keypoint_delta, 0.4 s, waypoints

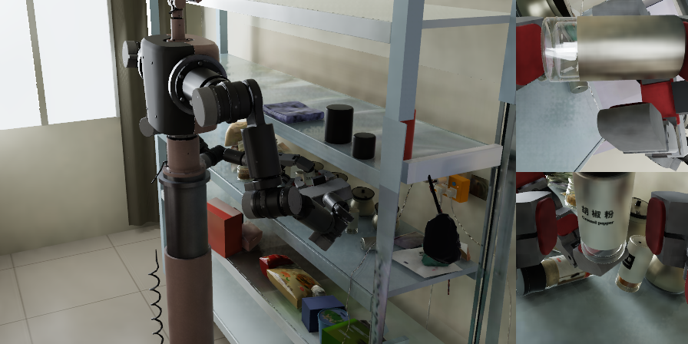R 178 725 1918, -14 12 98, 96 -22 16, 68. L 187 730 1934, 80 3 -59, -24 -90 -37, 67. Base. Camera 869, 0 34 94, 100 0 0

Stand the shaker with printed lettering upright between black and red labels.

R499501512496501499504499500 L499501500514549520488454481
